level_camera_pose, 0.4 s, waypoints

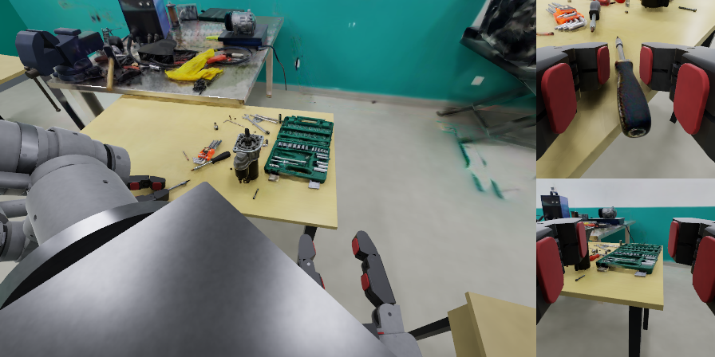R 138 472 233, -6 -3 100, 100 1 6, 106. L -381 653 532, 83 34 45, 46 4 -89, 45. Base. Head 46 48. Camera 677, 0 75 67, 100 0 0
R534618308494497600600501506106 L405663383583534545546504411045 B500500500 E500500

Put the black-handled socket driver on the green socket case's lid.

R534618308494497600600501506105 L405664383583534545546504411000
